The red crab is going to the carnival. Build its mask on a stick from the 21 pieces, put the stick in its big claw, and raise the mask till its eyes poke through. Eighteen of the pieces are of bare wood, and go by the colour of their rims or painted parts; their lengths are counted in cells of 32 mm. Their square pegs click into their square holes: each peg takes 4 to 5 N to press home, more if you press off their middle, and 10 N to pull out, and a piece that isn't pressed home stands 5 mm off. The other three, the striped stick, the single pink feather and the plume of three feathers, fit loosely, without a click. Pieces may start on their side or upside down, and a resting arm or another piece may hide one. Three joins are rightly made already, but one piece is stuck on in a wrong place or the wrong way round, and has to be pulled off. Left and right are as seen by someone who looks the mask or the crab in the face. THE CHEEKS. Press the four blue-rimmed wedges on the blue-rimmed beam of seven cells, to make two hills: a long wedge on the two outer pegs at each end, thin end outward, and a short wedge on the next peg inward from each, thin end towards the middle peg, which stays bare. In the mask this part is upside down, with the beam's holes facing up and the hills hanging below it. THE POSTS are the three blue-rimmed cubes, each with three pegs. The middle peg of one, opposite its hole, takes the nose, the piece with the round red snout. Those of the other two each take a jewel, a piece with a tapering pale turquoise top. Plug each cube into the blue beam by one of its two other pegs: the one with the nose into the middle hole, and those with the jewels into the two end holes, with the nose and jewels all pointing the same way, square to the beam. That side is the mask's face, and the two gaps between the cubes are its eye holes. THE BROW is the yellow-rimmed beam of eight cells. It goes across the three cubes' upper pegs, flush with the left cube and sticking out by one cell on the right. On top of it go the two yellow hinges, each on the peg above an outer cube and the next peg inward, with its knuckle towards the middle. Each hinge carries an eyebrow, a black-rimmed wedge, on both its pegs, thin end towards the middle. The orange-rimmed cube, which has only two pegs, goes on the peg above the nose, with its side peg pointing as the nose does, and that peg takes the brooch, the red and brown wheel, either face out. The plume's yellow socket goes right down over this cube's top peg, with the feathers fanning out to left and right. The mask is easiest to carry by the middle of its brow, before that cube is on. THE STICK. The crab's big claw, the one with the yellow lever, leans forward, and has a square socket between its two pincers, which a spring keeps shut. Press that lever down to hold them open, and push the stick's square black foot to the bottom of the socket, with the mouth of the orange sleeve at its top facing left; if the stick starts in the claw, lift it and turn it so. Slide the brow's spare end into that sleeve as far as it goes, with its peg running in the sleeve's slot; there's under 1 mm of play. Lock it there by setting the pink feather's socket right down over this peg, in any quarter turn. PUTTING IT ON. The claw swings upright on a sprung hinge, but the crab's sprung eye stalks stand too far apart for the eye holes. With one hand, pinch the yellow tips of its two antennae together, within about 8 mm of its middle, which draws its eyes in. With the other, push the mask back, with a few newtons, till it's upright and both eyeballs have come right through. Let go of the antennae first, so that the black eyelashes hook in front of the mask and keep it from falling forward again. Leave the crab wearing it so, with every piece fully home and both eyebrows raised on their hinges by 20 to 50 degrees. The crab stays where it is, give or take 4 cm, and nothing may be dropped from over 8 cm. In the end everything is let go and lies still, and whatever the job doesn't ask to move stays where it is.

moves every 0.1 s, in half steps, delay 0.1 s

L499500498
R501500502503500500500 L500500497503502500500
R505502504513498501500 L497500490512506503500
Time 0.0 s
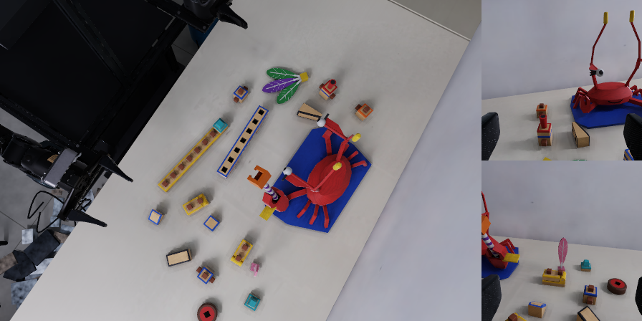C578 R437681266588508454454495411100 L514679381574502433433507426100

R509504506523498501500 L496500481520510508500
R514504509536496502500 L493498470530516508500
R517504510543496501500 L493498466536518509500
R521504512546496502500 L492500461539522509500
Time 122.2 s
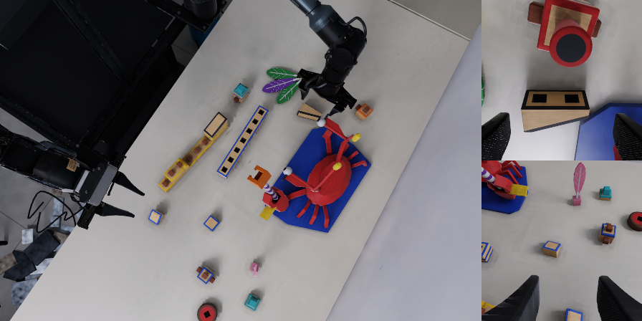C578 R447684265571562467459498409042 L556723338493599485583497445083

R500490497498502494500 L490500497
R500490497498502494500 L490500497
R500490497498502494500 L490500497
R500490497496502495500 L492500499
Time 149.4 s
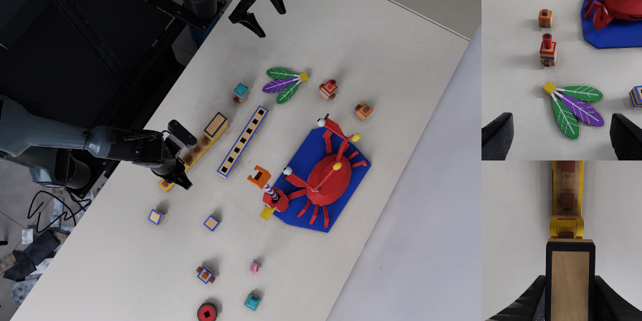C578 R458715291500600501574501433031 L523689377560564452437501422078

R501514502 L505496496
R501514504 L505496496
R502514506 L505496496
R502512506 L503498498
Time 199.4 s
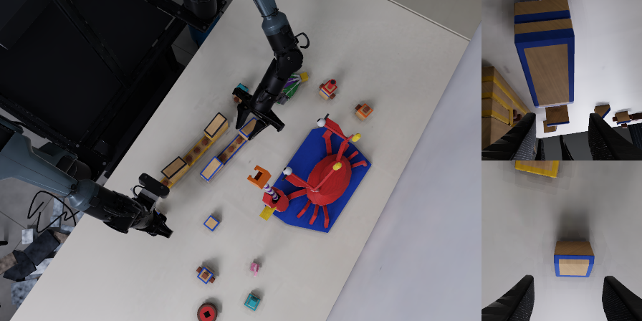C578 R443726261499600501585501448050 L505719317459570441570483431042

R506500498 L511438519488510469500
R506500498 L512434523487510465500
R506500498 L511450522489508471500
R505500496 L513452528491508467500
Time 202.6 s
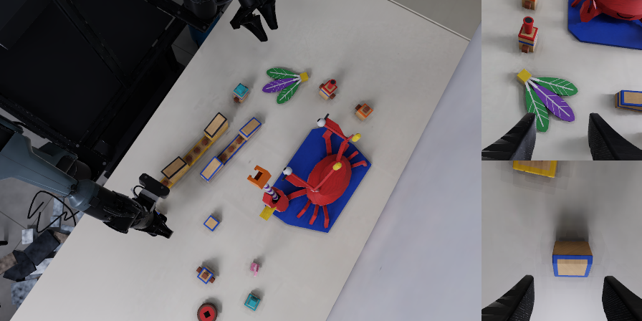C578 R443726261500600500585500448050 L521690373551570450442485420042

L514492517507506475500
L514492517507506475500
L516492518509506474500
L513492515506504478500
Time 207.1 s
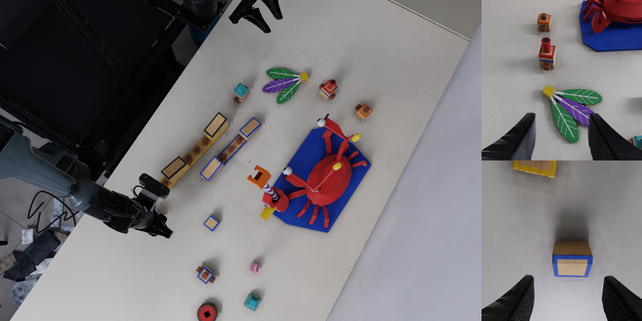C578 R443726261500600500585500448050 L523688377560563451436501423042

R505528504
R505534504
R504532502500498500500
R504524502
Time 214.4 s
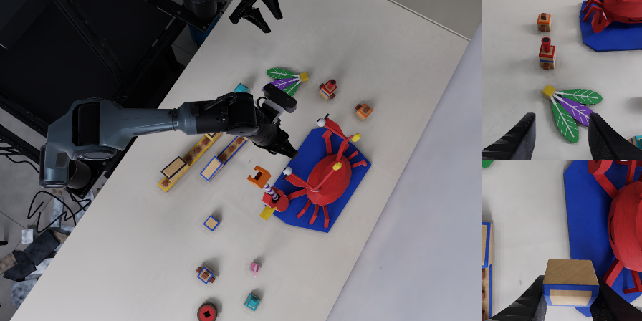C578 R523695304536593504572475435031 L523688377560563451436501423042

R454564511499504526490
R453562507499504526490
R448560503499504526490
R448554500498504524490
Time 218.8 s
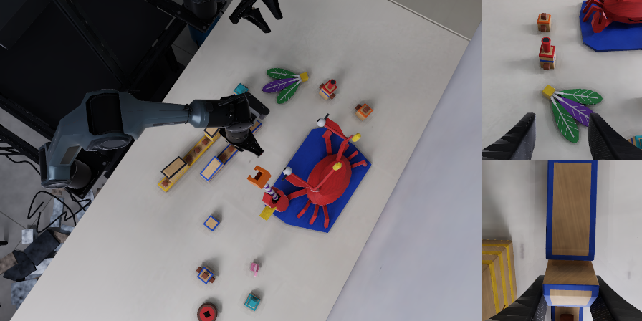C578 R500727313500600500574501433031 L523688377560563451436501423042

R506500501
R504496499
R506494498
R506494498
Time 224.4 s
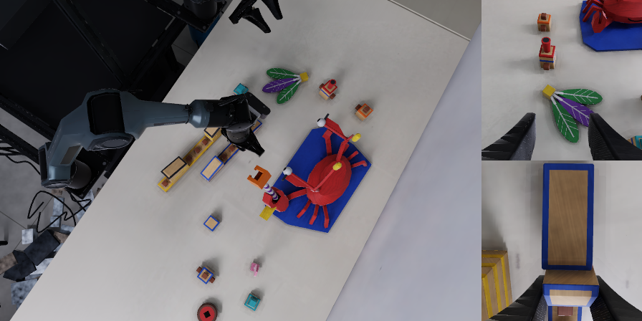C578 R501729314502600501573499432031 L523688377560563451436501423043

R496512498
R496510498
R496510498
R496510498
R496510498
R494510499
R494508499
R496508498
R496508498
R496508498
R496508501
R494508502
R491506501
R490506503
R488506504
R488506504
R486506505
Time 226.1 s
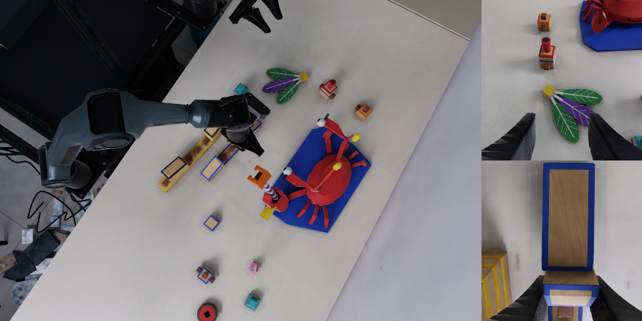C578 R501729314502600501573499432031 L523688377560563451436501423043

R486506501
R485506496
R491506494
R495506494
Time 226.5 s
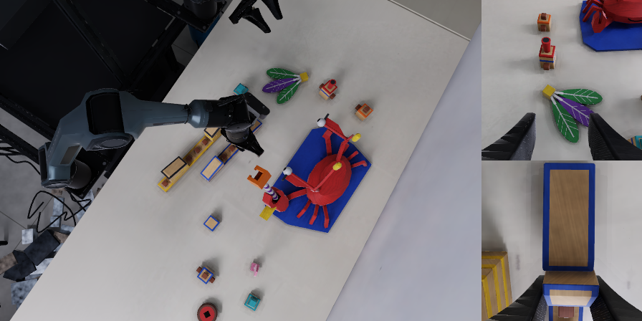C578 R501729314503600501573498432031 L523688377560563451436501423043

R496506498
R500506503
R500506507
R494506509
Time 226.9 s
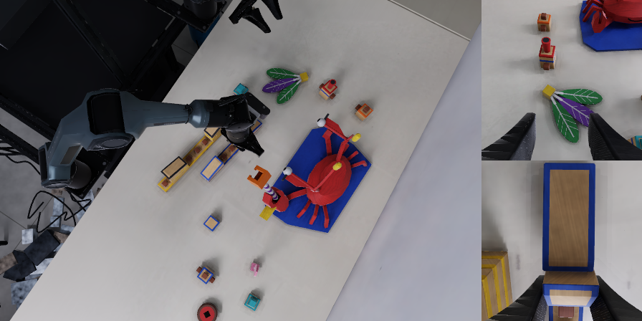C578 R501729314502600501573499432031 L523688377560563451436501423043

R492506506
R487506507
R490508503
R494512499
R496510498
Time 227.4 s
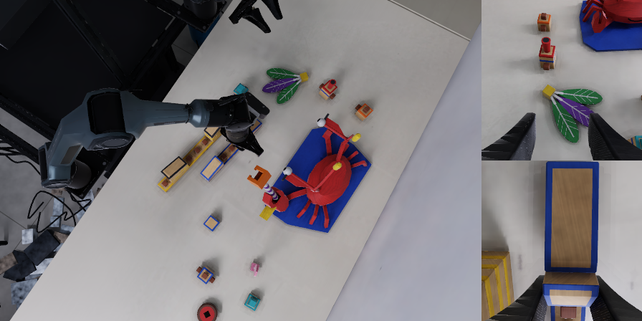C578 R501730314501600501573500432031 L523688377560563451436501423043

hold
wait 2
R497506500
R494512499500500503490
R492518499
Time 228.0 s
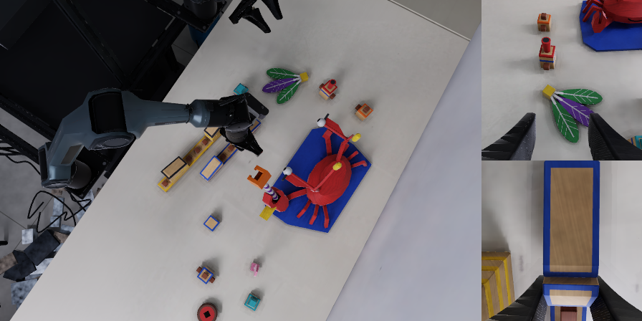C578 R500731314501600501573500432031 L523688377560563451436501423043

R489522498499500506490
R488526497499500506490
R485530496497500507490
R485528496497500507490
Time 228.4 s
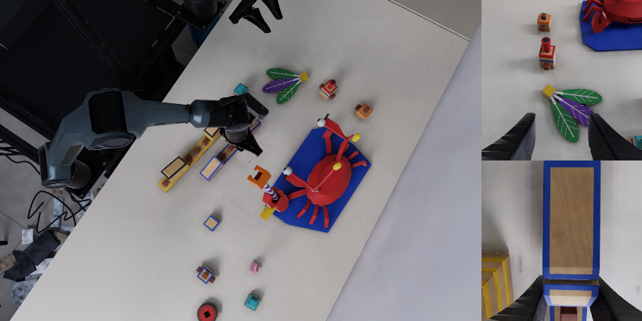C578 R500731314501600501574499432031 L523688377560563451436501423043

R485526496
R487524495
R487524495502500506490
R487524495499500508490
R486524498497500510490
R490516497499502506490
R496508498500500503490
R499502498500500500490
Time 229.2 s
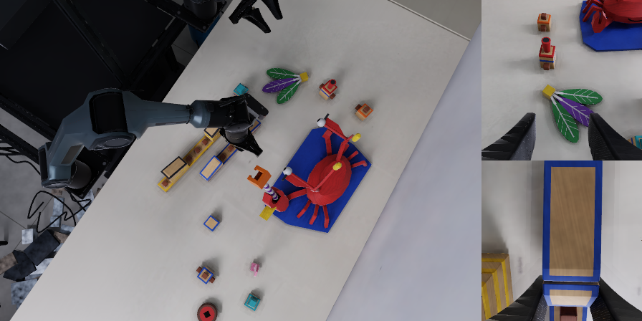C578 R500732314501600501574500433031 L523688377560563451436501423043

R500498500
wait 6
R500500500500500500514
R500500500500500500512
R500500500500500500509
R500494500
R503490500
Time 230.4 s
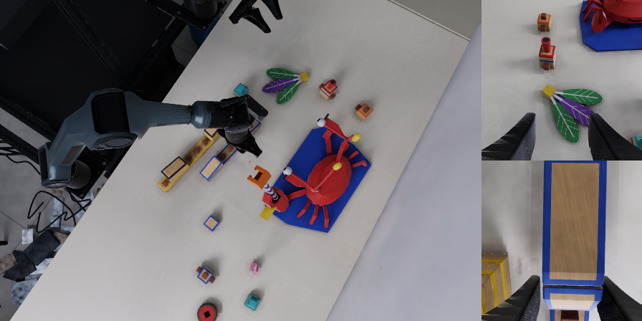C578 R500733314500600501574500433041 L523688377560563451436501423043

R503490500
R503490500
R503488500
R503478500
R503468500
R500448497500502497500
R498428494500504497500
R484420477500514497500
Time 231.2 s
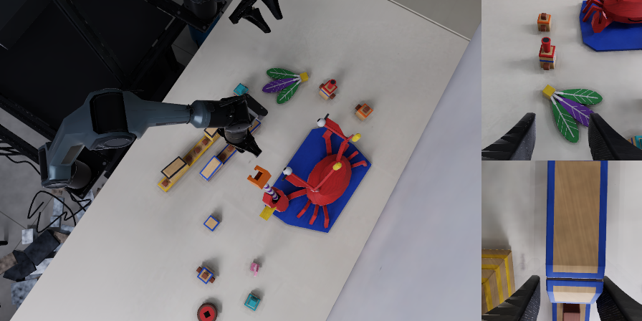C578 R499731314499600500574501432041 L523688377560563451436501423043

R471422459500524497500
R455436444500532500500
R444450436500538503500
R449464446500532503500
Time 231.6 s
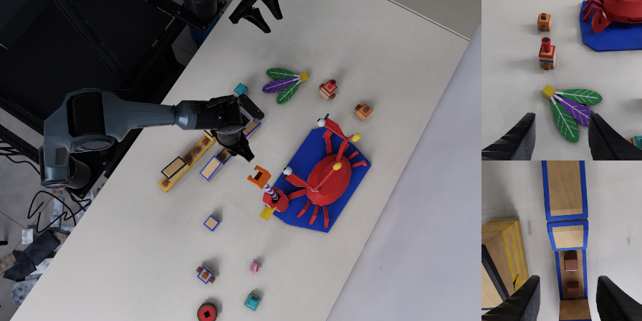C578 R493719307499600501563501422041 L523688377560563451436501423043

R447468447498534501500
R443468448500534500500
R452470453500532500500
R449472453500534500510
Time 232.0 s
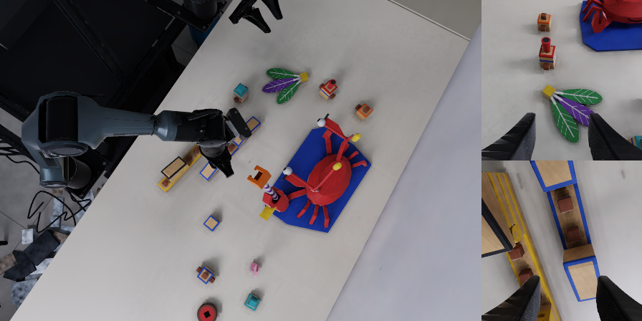C578 R484716300496600500550502413041 L523688377560563451436501423043

R445474451499538498510
R455480461499530498505
R458482459499534498500
R456484455499538498500
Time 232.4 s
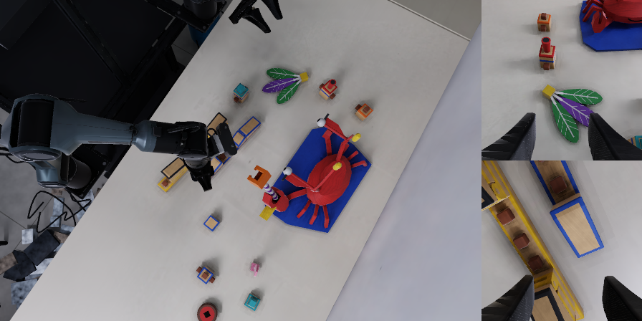C578 R475714294494600501533503406050 L523688377560563451436501423043

R458486449498546497500
R465490448499548496500
R484494447498550494500
R499496447498550494500
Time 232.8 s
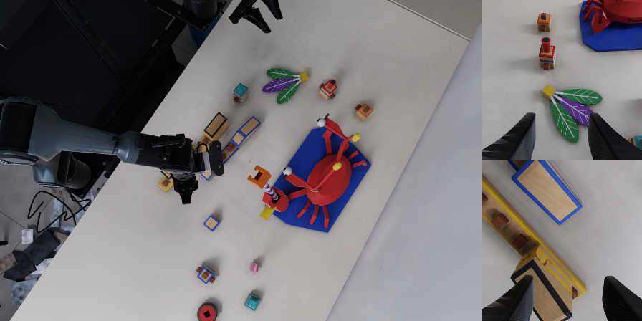C578 R468713286493600501509502400050 L523688377560563451436501423043

R515498445498548494500
R526502444498548494500
R540508439498548494500
R549512435497548492500
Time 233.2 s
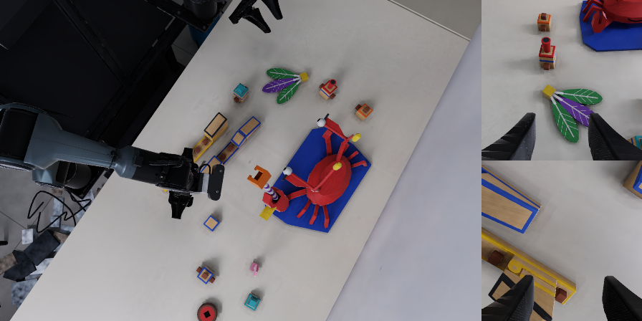C578 R469714278495600502482501402050 L523688377560563451436501423043

R553516430497548492500
R554516427497548492500
R539510448498534494500
R532512452498530494500
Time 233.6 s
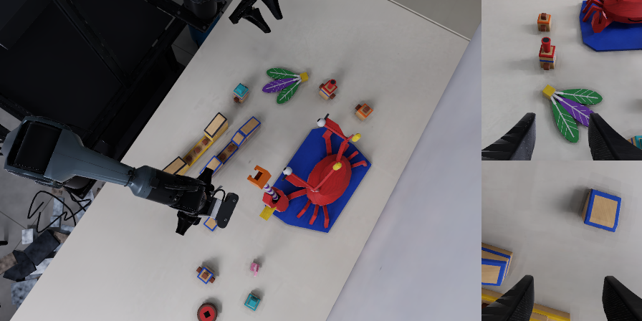C578 R477718267497600502455500411050 L523688377560563451436501423043

R530512456498526494500
R531514453498526494500
R524508465496520495500
R519508472498516497500
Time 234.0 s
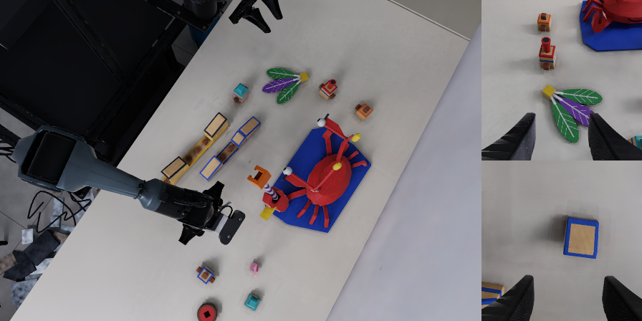C578 R481720262498600502445500416050 L523688377560563451436501423043

R517510476498512497500
R516512474498510497500
R515512477499510496500
R514508478498508494500
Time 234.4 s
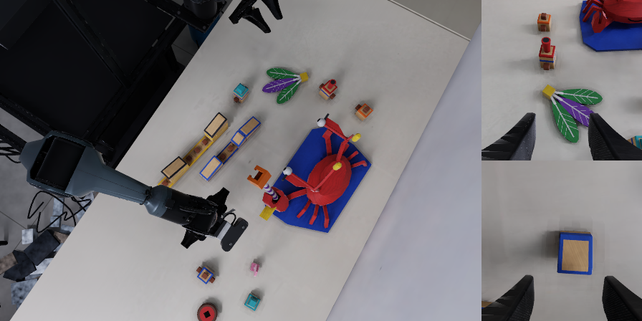C578 R482723259498600502440500420050 L523688377560563451436501423043

R513508483496506495500
R511510487498506497500
R507510490
R506506491
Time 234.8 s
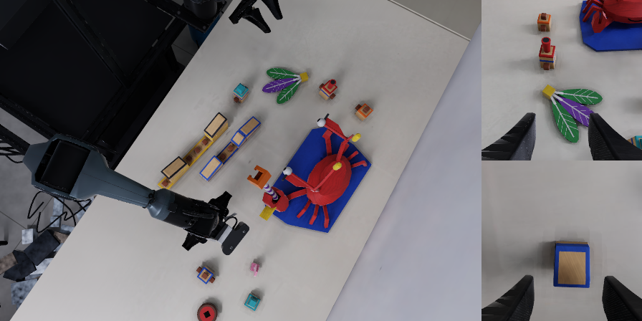C578 R483725258499600501438500422050 L523688377560563451436501423043

R506502491
R506498491
R504498492
R504498492
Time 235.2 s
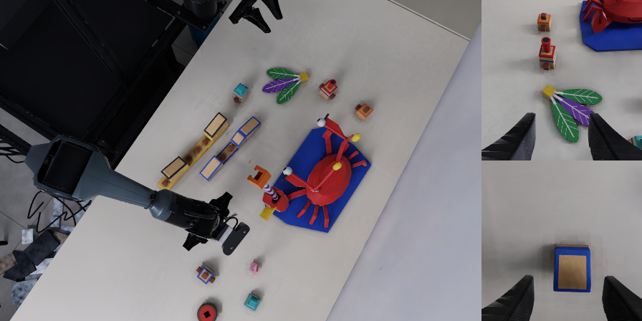C578 R483726257499600501437500422050 L523688377560563451436501423043

R504498492
R504498492
R504498492
R503498493
R504498495
R503498498
R502498499
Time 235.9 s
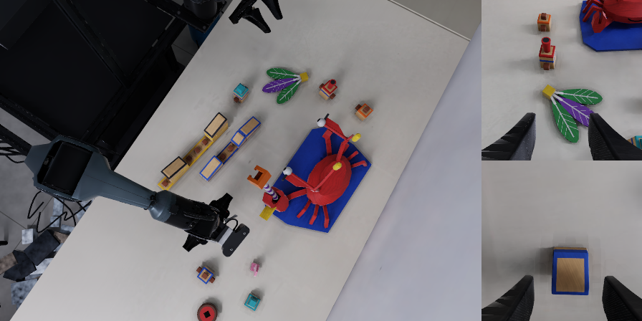C578 R484726257500600501437501423050 L523688377560563451436501423043

R502496499
R502498499
R502498499
R502496499
R502496499
hold
R502496499
hold
R502506499
R502514499
R502526499
R499534498499500498500
R497536500
R496528501
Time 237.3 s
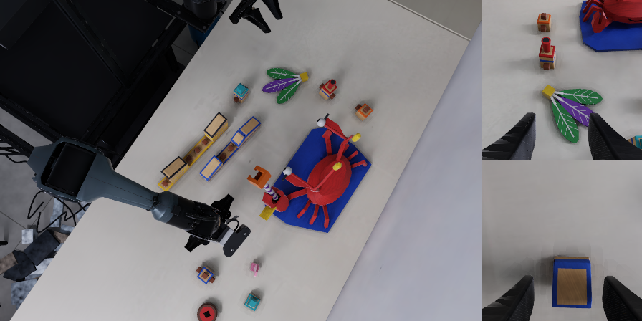C578 R485730256502600500437501423050 L523688377560563451436501423043

R496524501
R496522501
R494524502
R494522502
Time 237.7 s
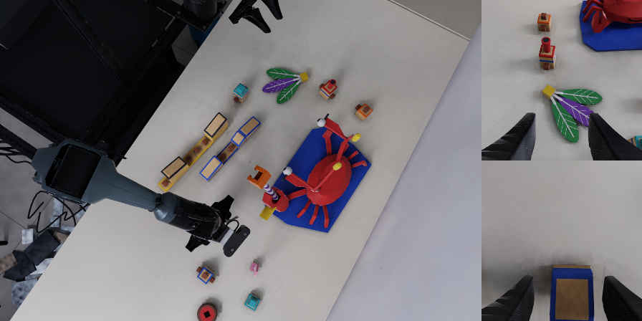C578 R485733256502600500436501423050 L523688377560563451436501423043

R495520504
R495516504
R494512505
R494510505
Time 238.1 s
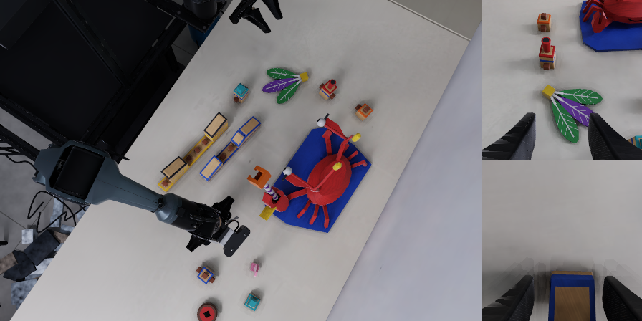C578 R485735256502600500436501423050 L523688377560563451436501423043

R494508505501498502460
R494508505501498502460
R494508505501498502464
R494506505501500502470
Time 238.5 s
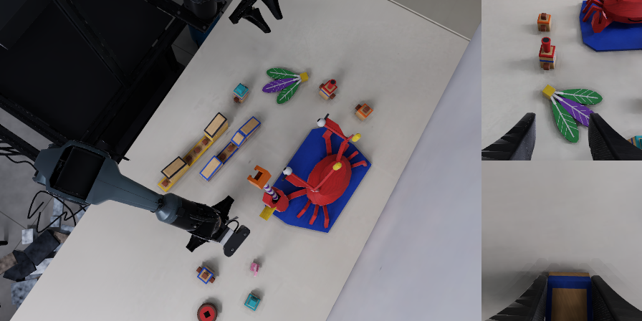C578 R485735256502600500436501423031 L523688377560563451436501423043

R494506505501500502470
R494506505501500502470
R494506505
R494506505
R495506504
R495506504
R495506504
R495506504
R495506504
R495506504
R495506504
R495506504
R495506504
R495506504
R495504504
R497504502
R495504504
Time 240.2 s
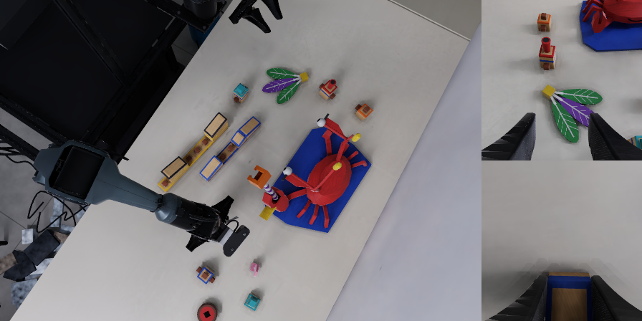C578 R485735256503600500436501423031 L523688377560563451436501423043

R495502504
R494494502
R494484502
R495466506501496502490
R497448507
R503432518499484498490
R513418525497476492490
R523414535496464488490
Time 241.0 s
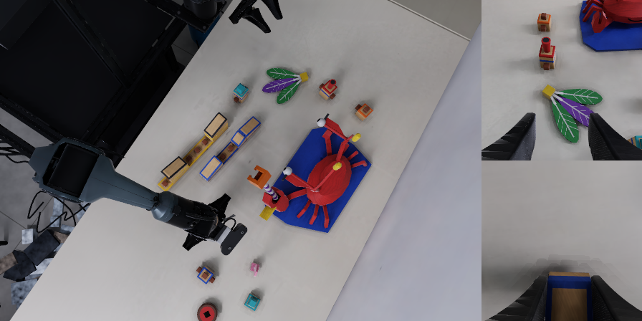C578 R483731258500600501439501421031 L523688377560563451436501423043

R526414543495458486490
R523418550495454486490
R521420554495454486490
R519424553493452487490
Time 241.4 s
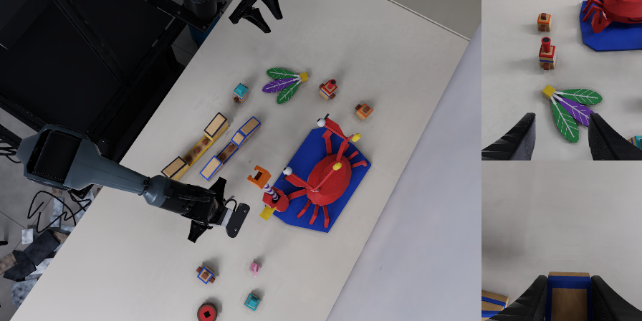C578 R485722265504600500458502409031 L523688377560563451436501423043

R516426553493452487490
R513430552493452487490
R511432553493452487490
R511440553495452489490
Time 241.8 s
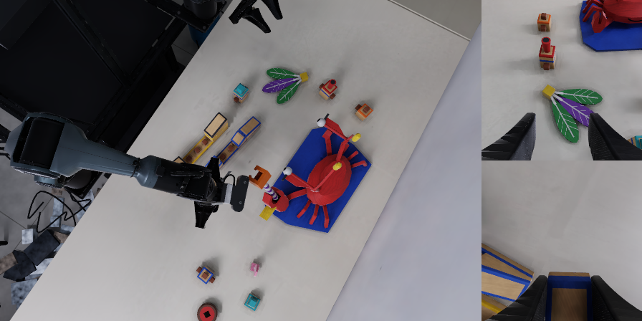C578 R486714274509600500483501402031 L523688377560563451436501423043

R511446553494452492490
R513454552495452494490
R516458553495452494490
R519464553496452495490
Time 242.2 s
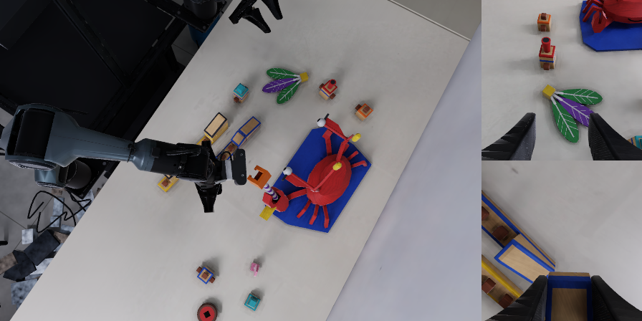C578 R486710283509600500509499400031 L523688377560563451436501423043

R519470553496452495490
R520480555496452498490
R520492555497452502490
R518498556498452504490
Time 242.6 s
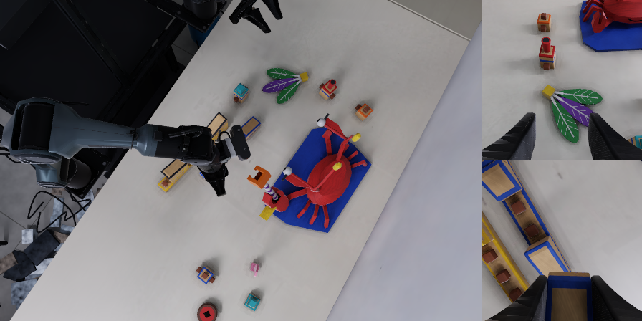C578 R488709293509600501538498407031 L523688377560563451436501423043

R518500556498452504490
R516502557498452504490
R517502554498456504490
R512496538498468501490
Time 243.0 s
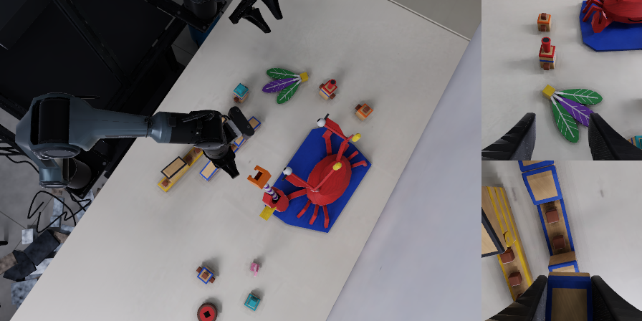C578 R490713302503600502561499420031 L523688377560563451436501423043

R511498529500474500490
R510500525500476500490
R511498522500480500490
R511498515500486497490
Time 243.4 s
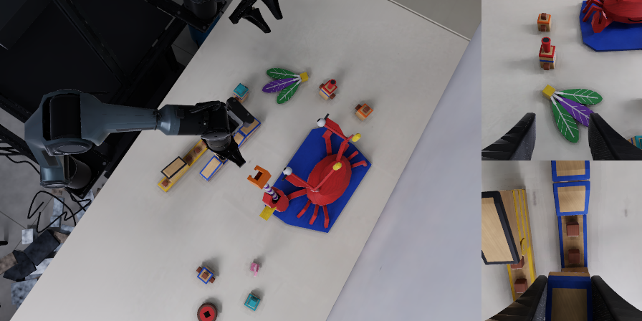C578 R490715305501600502569500428031 L523688377560563451436501423043

R511498509500490497490
R512498503502492496490
R510498503500494497490
R510498500
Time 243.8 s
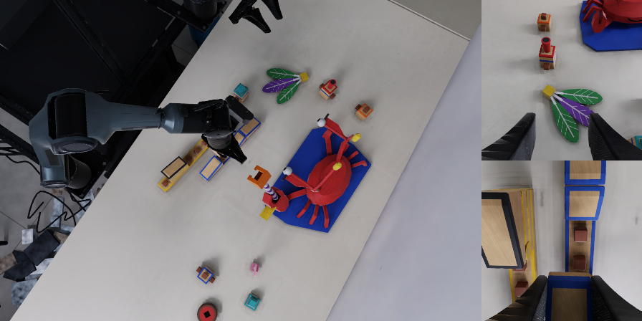C578 R490718307499600501573502432031 L523688377560563451436501423043

R510500497
R510498497
R512494499
R512488499
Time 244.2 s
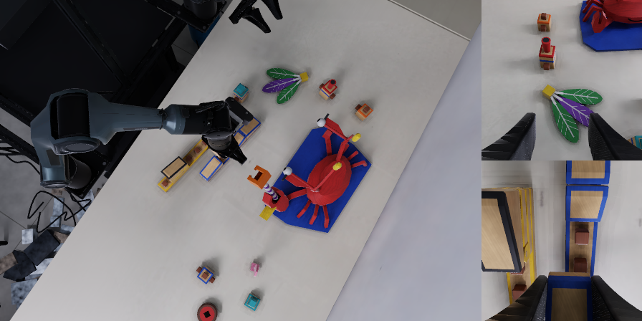C578 R489719307499600501574502432031 L523688377560563451436501423043

R512486499
R510486497
R510486497
R512486499
R512486499
R512486499
R512486499
R512486499
R510486497
R509488499
R506490498
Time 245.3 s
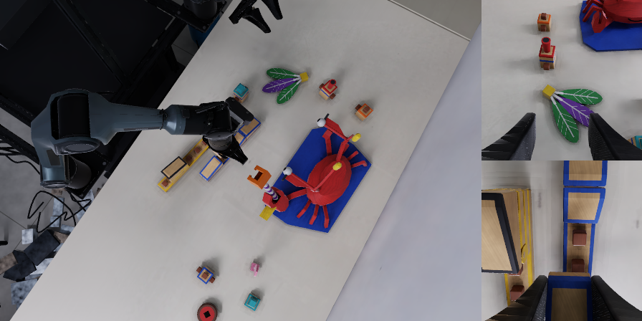C578 R490719306500600501574501433031 L523688377560563451436501423043

R506492501
R506492501
R503492500
R503492500
R503492500
R503492500
R503492500
R503492500
R503494500
R503494500
R503494500
R501496502
R500496500
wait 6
R502502499
R503506498
R505516496
R505524496
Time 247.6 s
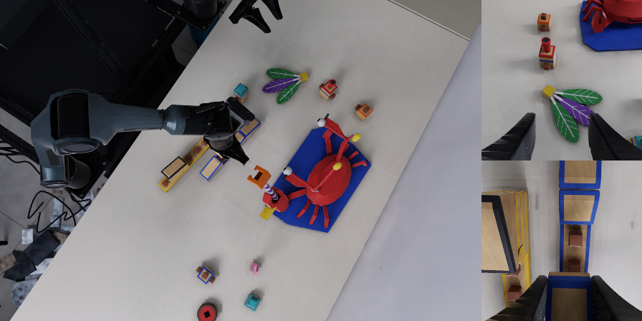C578 R491718306501600502574500433031 L523688377560563451436501423043

R505530496
R500534497
R499532498
R499530498
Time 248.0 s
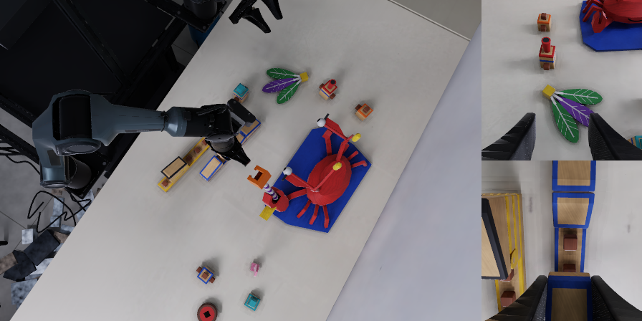C578 R492720306502600502574500433031 L523688377560563451436501423043

R498530497
R496530495
R496530495
R498526497
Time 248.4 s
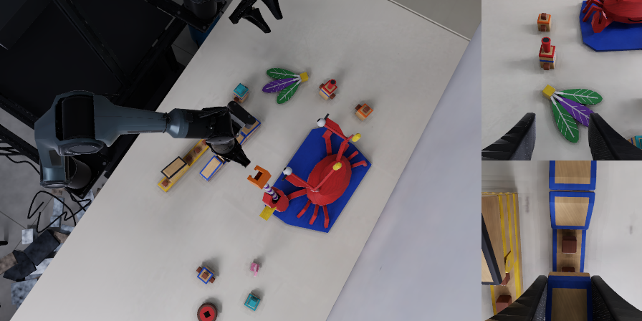C578 R492723305502600502574499433031 L523688377560563451436501423043

R496522498
R496520498
R497518500
R497516500
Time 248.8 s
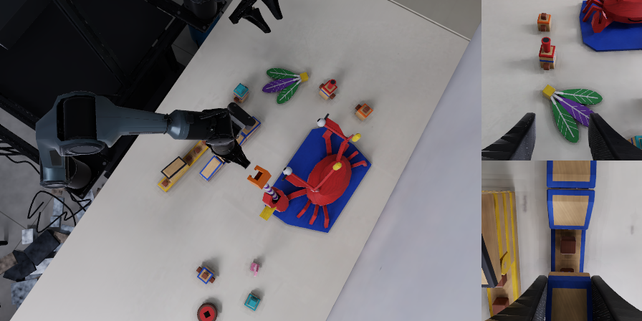C578 R492724305502600502574500433031 L523688377560563451436501423043

R497516500
R496516501
R496516501
R497516500
R497516500
R497514500
R497516500
R496516501
R497516500
R497516500
R496514501
R497514500
R497516500
R496516501
R496516501
R497516500
R497514500
R497514500
R496514501
R497514500
R497514500
R497514500
R496514501
R496514501
R497512500
R498512501
R498512501
R498510501
R498510501
R498510501
R498510501
R498510501
R498510501
R498508501
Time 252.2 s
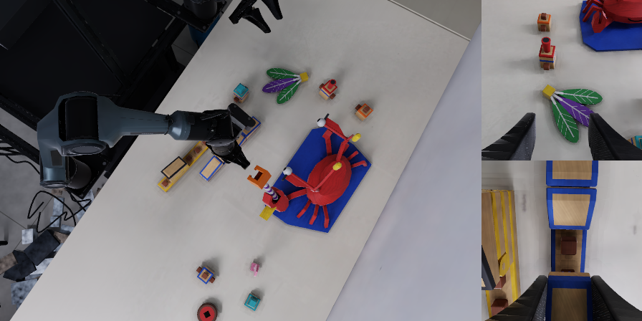C578 R492725305501600502574500433031 L523688377560563451436501423043

R498506501
R498506501
R498506501
R498506501
R498506501
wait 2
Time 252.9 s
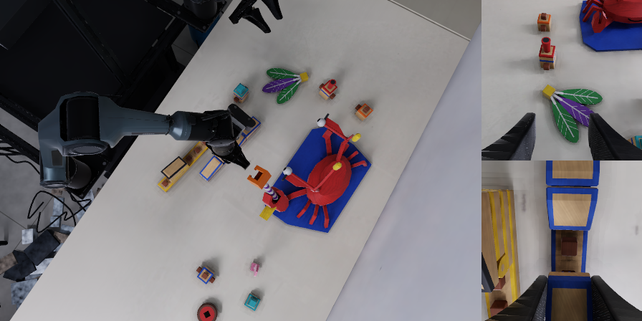C578 R492726305501600502574500433031 L523688377560563451436501423043

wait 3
R499504498500502500490
R499506498
R499508498
R499508498
R500506500
